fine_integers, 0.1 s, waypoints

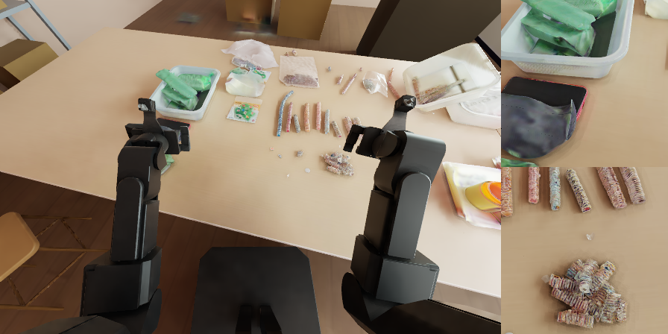R 506 -302 200, 67 -22 -71, -31 -95 0, 99. L 561 265 196, 91 8 -41, 4 -99 -12, 99. Base. Camera 218 25 562, 50 0 -86, -1 -100 0
50552,-30171,19964,27583,-4372,11447,9906,56090,26484,19636,-25413,547,-16297,9894,0,0,0

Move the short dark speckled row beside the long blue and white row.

50505,-30163,20013,27703,-4220,11338,9906,56090,26480,19634,-25502,522,-16252,9894,468,-121,60
